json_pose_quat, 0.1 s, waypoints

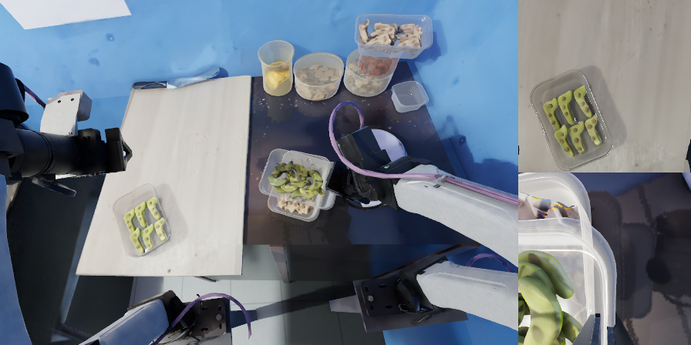R 262 -152 64, 40 18 -90, -40 -85 -35, 3. L 273 297 318, 48 1 -88, 0 -100 -1, 90. Camera -2 1 703, 46 5 -89, -11 -99 -11
{"right": {"position": [0.262, -0.152, 0.064], "rotation": [0.141, -0.945, 0.237, -0.174], "gripper": 0.003}, "left": {"position": [0.273, 0.297, 0.318], "rotation": [0.006, -0.969, 0.003, -0.246], "gripper": 0.090}}

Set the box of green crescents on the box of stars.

{"right": {"rotation": [0.140, -0.945, 0.239, -0.174], "gripper": 0.043}, "left": {"position": [0.272, 0.302, 0.321], "gripper": 0.049}}
